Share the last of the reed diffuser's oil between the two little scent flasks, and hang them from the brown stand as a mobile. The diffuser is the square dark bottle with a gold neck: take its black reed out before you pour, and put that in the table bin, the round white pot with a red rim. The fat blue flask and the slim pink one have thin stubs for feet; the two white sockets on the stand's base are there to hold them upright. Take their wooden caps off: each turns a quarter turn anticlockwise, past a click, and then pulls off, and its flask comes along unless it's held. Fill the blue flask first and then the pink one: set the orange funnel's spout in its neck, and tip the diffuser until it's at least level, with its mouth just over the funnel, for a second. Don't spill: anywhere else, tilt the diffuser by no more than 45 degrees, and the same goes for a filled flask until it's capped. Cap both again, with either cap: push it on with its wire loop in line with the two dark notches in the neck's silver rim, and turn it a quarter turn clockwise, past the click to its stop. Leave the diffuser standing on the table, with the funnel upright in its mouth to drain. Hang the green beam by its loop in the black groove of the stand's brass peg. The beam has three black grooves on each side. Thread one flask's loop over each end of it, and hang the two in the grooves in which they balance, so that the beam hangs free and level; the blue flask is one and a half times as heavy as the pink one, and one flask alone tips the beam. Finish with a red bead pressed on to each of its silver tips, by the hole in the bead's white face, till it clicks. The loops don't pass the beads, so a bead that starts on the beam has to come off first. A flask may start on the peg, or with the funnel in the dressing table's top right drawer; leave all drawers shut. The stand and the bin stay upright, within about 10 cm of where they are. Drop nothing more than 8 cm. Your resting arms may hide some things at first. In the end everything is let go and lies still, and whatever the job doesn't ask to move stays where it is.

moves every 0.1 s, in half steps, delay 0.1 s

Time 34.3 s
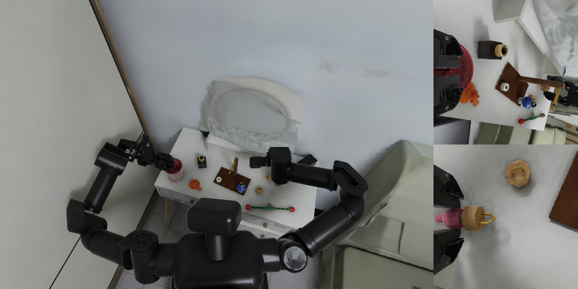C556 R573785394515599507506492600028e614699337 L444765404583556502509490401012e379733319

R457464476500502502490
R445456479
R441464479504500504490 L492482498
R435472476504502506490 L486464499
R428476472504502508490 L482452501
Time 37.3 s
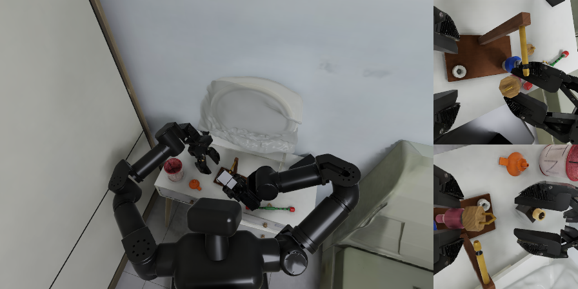C556 R512767382475572565569465564028e603686343 L495766397551579467445501417052e410725352

R476522505517520525490 Le494478502
R480526509517520525490 L496498502
R482530509515518525490
R483528515515518523490
R485530519515520523490
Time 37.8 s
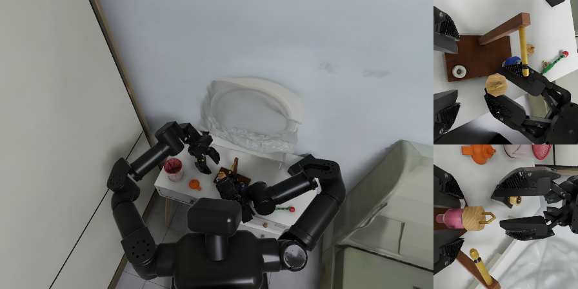C556 R506769387474551582586473544028e600704350 L495765397551579467445501417052e409723352

R485528519517522525490
R487530519515522525490 Le496482500
R487528519513520523490e523746403 Le496478500
R495520524515524521490e504704402 L496502500
R501520526513524519490e488644425
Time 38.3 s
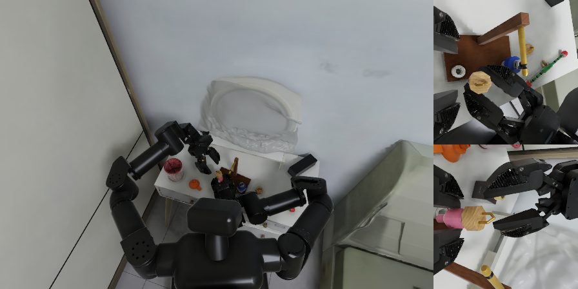C556 R501772392478531592595485528028e598736347 L495765397552579466445501417052e409720352

R505524514503514512490
R498510508502508508490
R495504510507508510490
R492508508507508510490e482544473
R494510508507508510490e484548465 Le500484502
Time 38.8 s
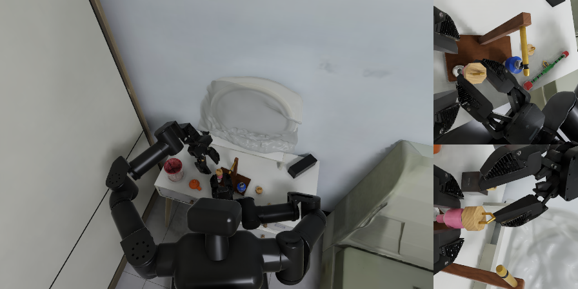C556 R501775396486522597598493516028e595755338 L495766397551579467445501416052e409720352

R494510508507508510490 Le500482502
R496508508504506508490
R498506504e495520480
Re499516482
hold
